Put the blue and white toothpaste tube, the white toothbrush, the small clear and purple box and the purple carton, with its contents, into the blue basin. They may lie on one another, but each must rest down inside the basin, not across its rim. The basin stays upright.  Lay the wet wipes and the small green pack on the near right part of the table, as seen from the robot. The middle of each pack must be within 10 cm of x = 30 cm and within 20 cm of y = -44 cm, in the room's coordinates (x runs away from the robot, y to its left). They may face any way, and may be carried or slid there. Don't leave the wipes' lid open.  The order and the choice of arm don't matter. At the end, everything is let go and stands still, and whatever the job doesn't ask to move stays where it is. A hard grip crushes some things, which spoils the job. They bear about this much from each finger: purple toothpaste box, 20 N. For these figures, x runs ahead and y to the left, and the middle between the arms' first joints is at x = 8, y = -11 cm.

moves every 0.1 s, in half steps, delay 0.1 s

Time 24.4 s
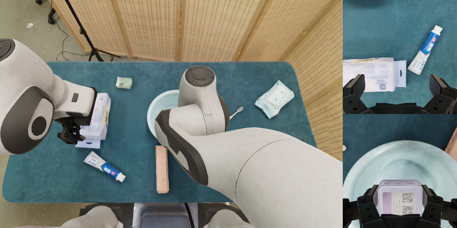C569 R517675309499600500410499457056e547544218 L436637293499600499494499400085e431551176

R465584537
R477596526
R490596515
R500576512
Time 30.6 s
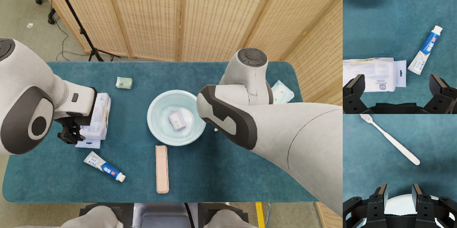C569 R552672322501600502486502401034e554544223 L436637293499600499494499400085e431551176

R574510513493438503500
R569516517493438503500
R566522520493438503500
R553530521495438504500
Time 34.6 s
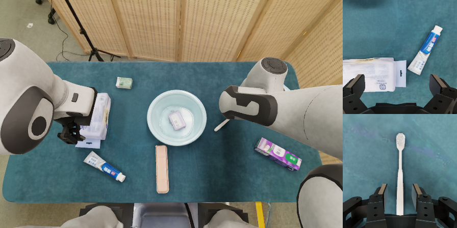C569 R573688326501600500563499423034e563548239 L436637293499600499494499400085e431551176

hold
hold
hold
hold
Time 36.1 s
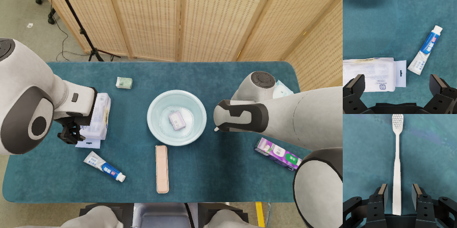C569 R568699321500600500564499423034e564551244 L436637293499600499494499400085e431551176

R489534503
R492532502
R492530502
R493532503
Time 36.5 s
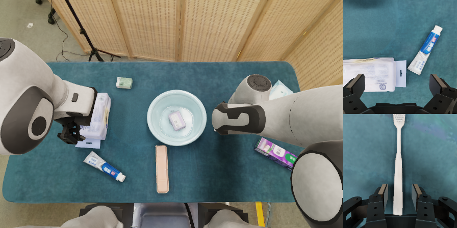C569 R567702320500600500564500423034e565552246 L436637293499600499494499400085e431551176

R493528503
R497524505
R499518506
R500516507
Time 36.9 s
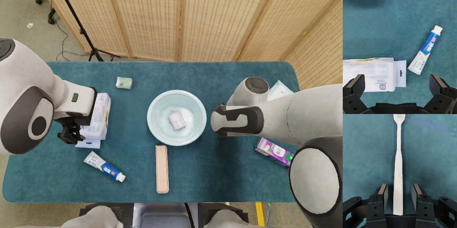C569 R566704319500600500564500423034e565552248 L436637293499600499494499400085e431551176

R500514507
R500514507
R499512506
R499510506
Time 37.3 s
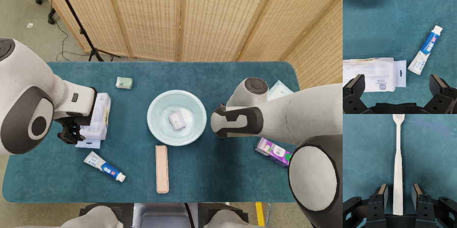C569 R566705319501600500564499423034e565553248 L436637293499600499494499400085e431551176

R500506507
R500502507
R502498508
R501498506
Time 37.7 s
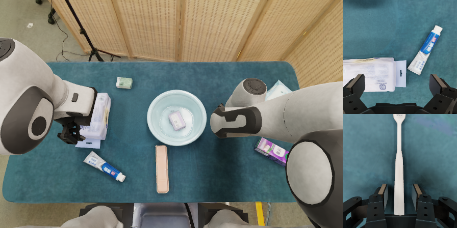C569 R566706320501600500563499423034e565554250 L436637293499600499494499400085e431551176

hold
hold
hold
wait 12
R500498500500500500466
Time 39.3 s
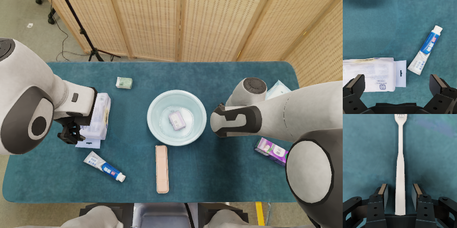C569 R566706320501600500563499423034e565554250 L436637293499600499494499400085e431551176

R500498500500500500466
R500498500500500500470
R500498500500500500479
R500498500500500500488
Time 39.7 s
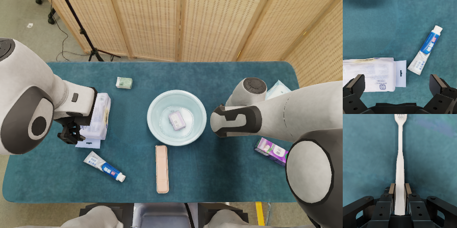C569 R566706320501600500563499423012e565554250 L436637293499600499494499400085e431551176

R500498500500500500489
R500498500500500500489
R500498500500500500489
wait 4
R500478500
R500458500
R497418501
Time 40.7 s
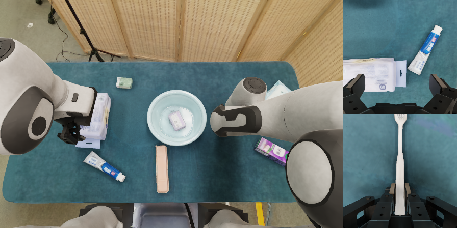C569 R566705320501600499563499423011e565553249 L436637293499600499494499400085e431551176

R496384500
R479360499
R467348496
R462370493
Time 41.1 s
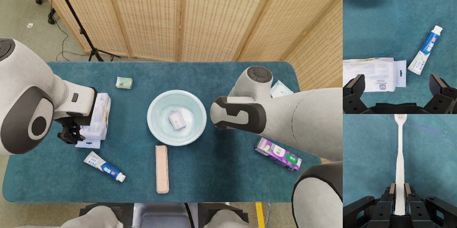C569 R564691321501600498562498422011e561548239 L436637293499600499494499400085e431551176

R460396492
R473440490
R484474492501496506490
R492498495501498506490
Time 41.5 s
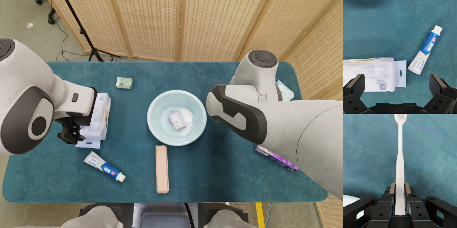C569 R560675321503600500562498422011e556544225 L436637293499600499494499400085e431551176

R494508494500498507490
R496508495500496504490
R496508495500496504490
R498508496
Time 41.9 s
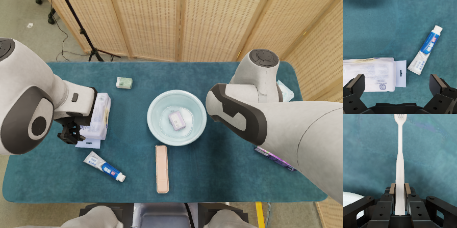C569 R559674321502600499562498422011e555544224 L436637293499600499494499400085e431551176

R498506499
R499504502
R498502503
R497502505
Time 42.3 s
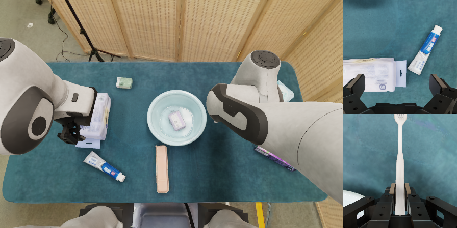C569 R559675320501600499563499423011e555544224 L436637293499600499494499400085e431551176

R497502505
R498500503
R500500504
hold
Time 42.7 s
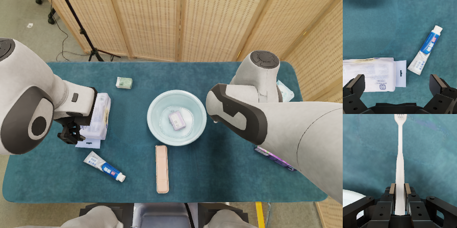C569 R559675320500600499564499423011e555544224 L436637293499600499494499400085e431551176

hold
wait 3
R481500500500506500490
R462500500500512500490
R433498501500522500490
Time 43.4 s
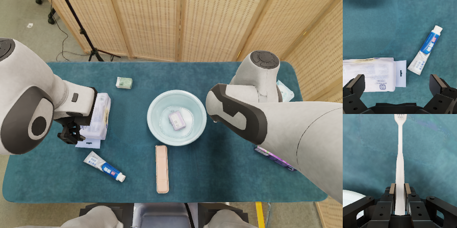C569 R558675320500600500563500422011e555544224 L436637293499600499494499400085e431551176

R410498501500528500490
R407498501500530500490
R405496502500532500490
R405496505500532500490
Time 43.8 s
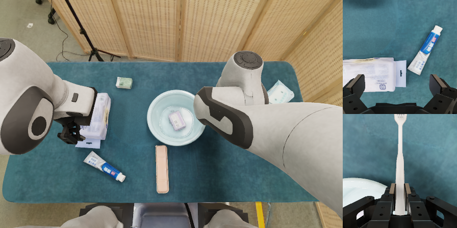C569 R546675320500600500554500416011e554544224 L436637293499600499494499400085e431551176

R406496507500534500490
R403496508500534500490
R402496510498536499490
R402496510498534499490
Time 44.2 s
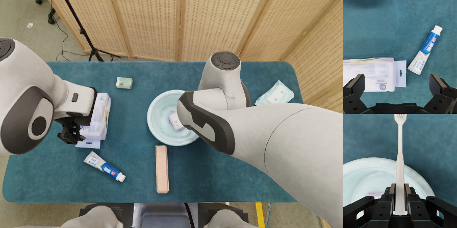C569 R532675320500600500541500409011e552544225 L436637293499600499494499400085e431551176

R402496510498534499490
R403498508499534497490
R408498508498534496490
R409510509498534496490
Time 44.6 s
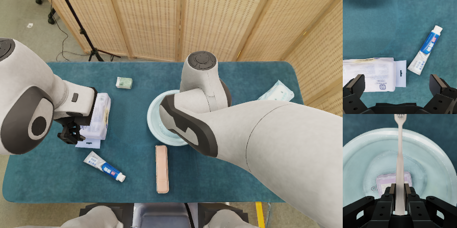C569 R517674320498600501526501403011e550545228 L436637293499600499494499400085e431551176

R409520509498534496490
R428524509498528496490
R451548510498520496490
R473562514499512497490
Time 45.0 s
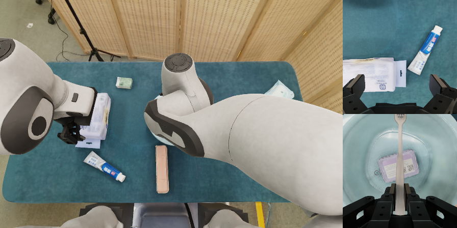C569 R505677319499600500512500401011e549547233 L436637293499600499494499400085e431551176

R487570513498508499490
R494556513
R496548514
R498536515
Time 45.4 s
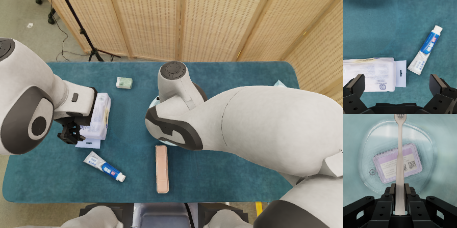C569 R502686319499600499509499400011e549549241 L436637293499600499494499400085e431551176

R498530515
R496526514
R496522514
R497514512
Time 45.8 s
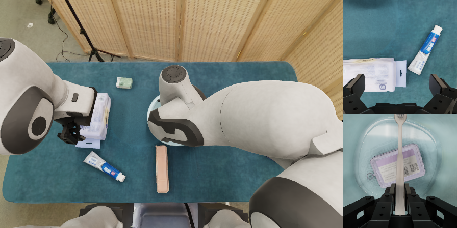C569 R502691319499600499509499400011e550551246 L436637293499600499494499400085e431551176

R497514512
R497514512
R497516512
R497516512
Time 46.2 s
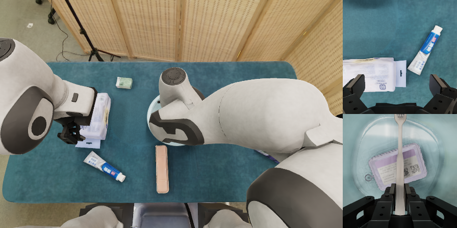C569 R502694319499600498509499400011e550553248 L436637293499600499494499400085e431551176

R497510512
R499504513
R499500513
R499498513
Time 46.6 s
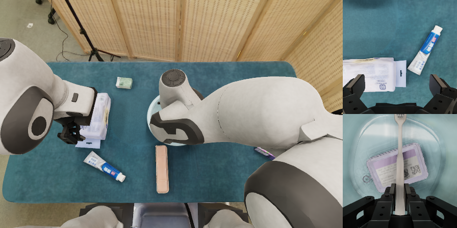C569 R502696319499600498509498400011e549553250 L436637293499600499494499400085e431551176

R499498513502502497519
R498498511502502497519
R499500506501502498518
R499500502499500497510
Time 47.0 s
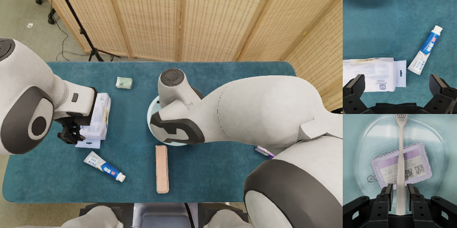C569 R502695321499600500508500400024e549554250 L436637293499600499494499400085e431551176

hold
hold
R504500498
R504498498
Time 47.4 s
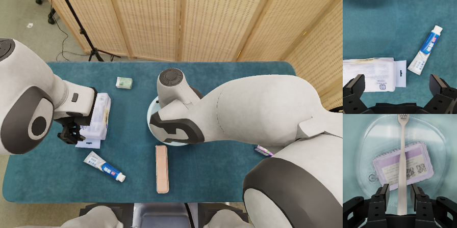C569 R502696321500600500508500400030e549554250 L436637293499600499494499400085e431551176

R504498498
hold
hold
hold
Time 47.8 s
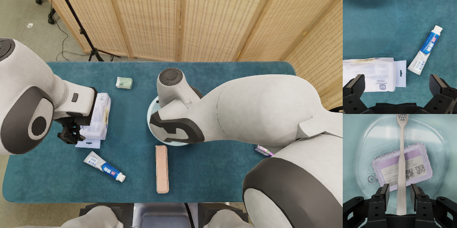C569 R502696321500600499508499400030e549554250 L436637293499600499494499400085e431551176

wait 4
R500478500 L498508496499502497500
R500458500 L496516491499504494500
R500428500 L496522488498506492483
R499404497 L496526488498508492483
R503394495 L497526489499508490486
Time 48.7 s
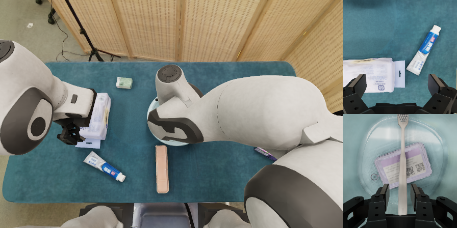C569 R501691322501600499507499400030e549552247 L435638292500600498493498400077e431551176

R527398486501500503540 L499528490500508488500
R549410479501504503540 L500532488500510486500
R565424472501504503540 L500534488501510484500
R583452462501506503540 L501536487501510484500
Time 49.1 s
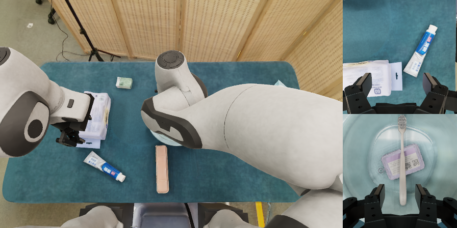C569 R503676322501600499505499400046e549548236 L434642290504600496490496401068e430551176

R594476455502508501534 L503538488501510484500
R604494450500508500526 L504538486501510484500
R583502457500506500518 L507530493501510487500
R582502459502506501509 L505530492501510487500
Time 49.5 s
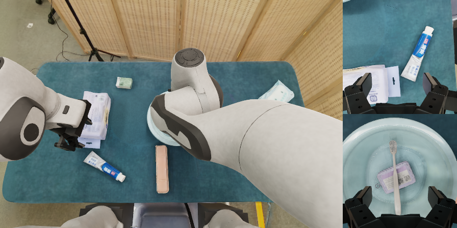C569 R515672318501600499500499400080e549545226 L433647288509599494486495401068e429551176

R584500460502508504500 L505532492501510487500
R592500458503510502500 L504536490501510484500
R578500466503506502500 L506530494501508487500
R581500465503506502500 L505532496501508487500
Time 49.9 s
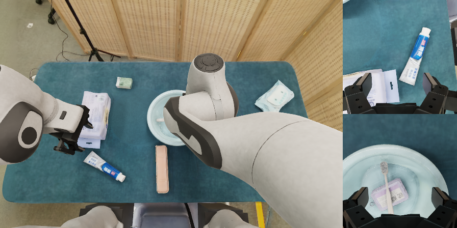C569 R526672314501600497495498400085e549544220 L432650285514599492482495402068e428551176

R582500464505508503500 L505534496500510486500
R591500460505510503500 L504540493501510484500
R575500467505506503500 L505534496500508486500
R578500466506506501500 L503536495500508486500
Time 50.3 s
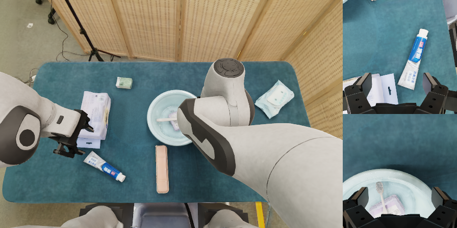C569 R538672310501600497490497401085e550543214 L431654284518598491479495402068e426551177

R581502465506508501500 L503536495500510486500
R590502462506510501500 L501538494500510486500
R572502467506506501500 L504532498500508488500
R577502468506506501500 L505534496500508488500
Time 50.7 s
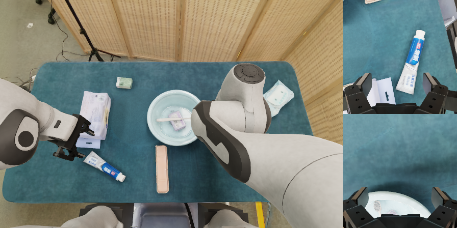C569 R549672306501600497485497401085e550543210 L430658282523597488475494403068e425550179

R579502467506506501500 L505536496498510487500
R589504463506508501500 L503540495500510486500
R574504468506506501500 L502534497500508488500
R577504468506506501500 L502536497500508488500
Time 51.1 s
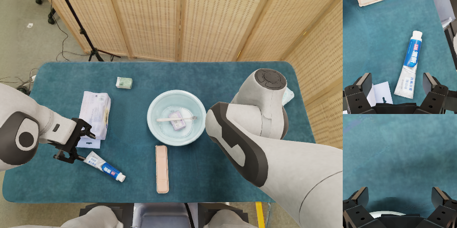C569 R559672302500600497480497402085e551543206 L430662280527595486471494404068e424549181

R582502466507506500500 L502536497500508486500
R592502463507508500500 L501540494500510486500
R576502469506506499500 L502534497500508488500
R578504469507506497500 L502536497500508488500
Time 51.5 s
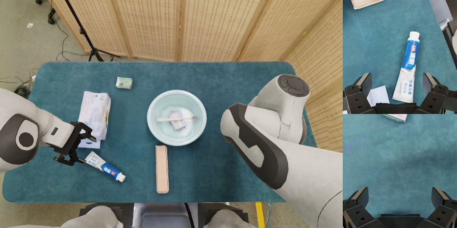C569 R570672298499600497474497403085e551543204 L429666278532594484467495406068e423548185

R581504465507506497500 L502538497498508487500
R592504463507506497500 L500540496500508486500
R574504468506504499500 L501534498500508488500
R577504468506504499500 L499536497499508490500
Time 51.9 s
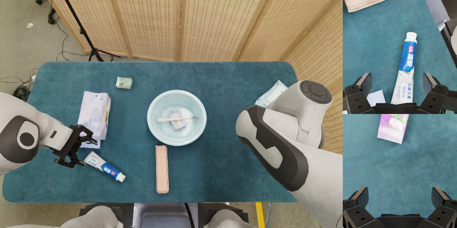C569 R582672294499600497469497405085e552543203 L429670276536592482464495407068e422547189

R579506467506506499500 L500538496500508488500
R589506463505506496500 L500542496498508487500
R573506470505504496500 L499536497499506490500
R575506471504506498500 L498534499499506490500
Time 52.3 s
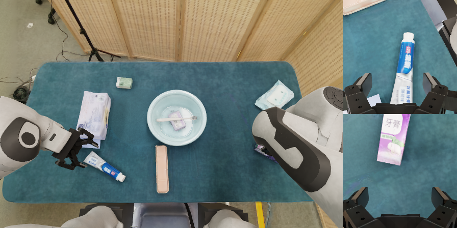C569 R593672290499600497464497407085e553543203 L428674274540589479461496408068e421546193

R577508470506506499500 L498534499499508490500
R590508469506506499500 L498534499499508490500
R576508477506504499500 L496528502500506493500
R579514479504506498500 L495528504500506493500
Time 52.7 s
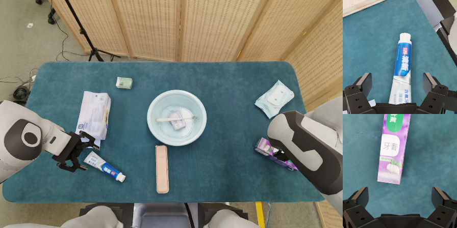C569 R603672285499600498459498409085e554543202 L428678272543587477458497409068e420545199

R583520481504506498500 L494528506500506493500
R592526477502508497500 L492530505501506491500
R574524483 L494526506501506494500
R566546485501506498500 L492526505499506494500
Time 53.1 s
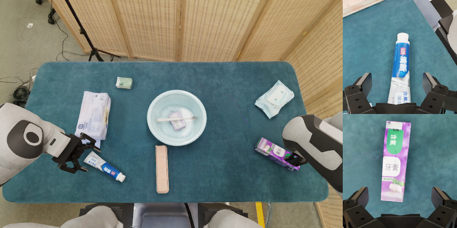C569 R614673281499600499454499411085e556543205 L428681271546585475456498410068e420544203

R555562492503508499500 L492526505499506494500
R550572491503508499500 L494526506500506493500
R539560494 L494522506500506496500
R530556497 L494520506
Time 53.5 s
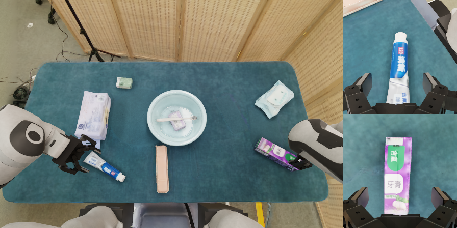C569 R620679279500600499450499414085e561543211 L428684270548584473453498412068e420544208

R520550503503502499500 L493518507501504498500
R516546505 L495516508
R512542503 L495514508502502497500
R511536505 L495514508
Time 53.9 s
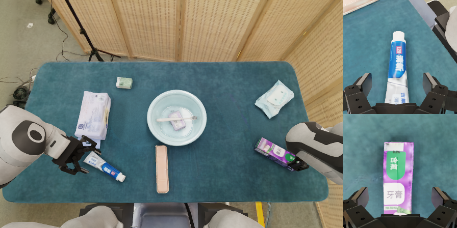C569 R622686279500600498448498414085e566543217 L427685270548583472452498412068e420544211

R510528504 L496512510
R510524504 L495514508501502498500
R510524504 L496516507499504497500
R510526504 L496516507
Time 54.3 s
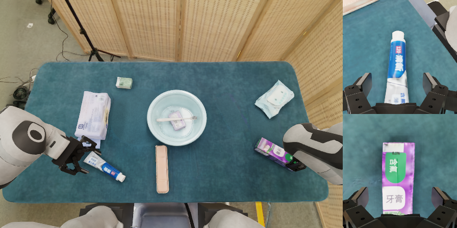C569 R622689279499600498448498415085e568544220 L427686270549583472452499412068e420544212

R510526504 L496518507500504496500
R510522504 L496514507
R507518504 L496512507
R508512505 L496510507
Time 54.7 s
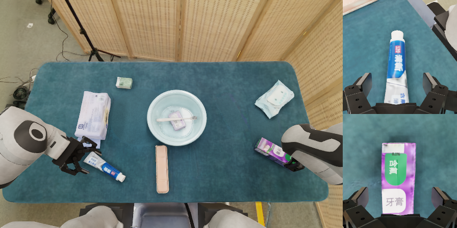C569 R623691278499600498448498415085e569545222 L427687269550582471451499413068e420544215

R507508504 L496508510
R507508504 L497506508
R507508504 L497506508
R506508501 L497506505
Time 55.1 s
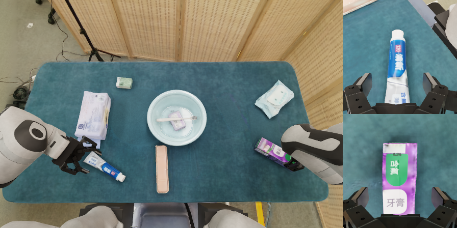C569 R623692279500600499448499415085e570545223 L427687270550582471451500413068e420544216

R503506499 L498504503
R502504497
hold
hold
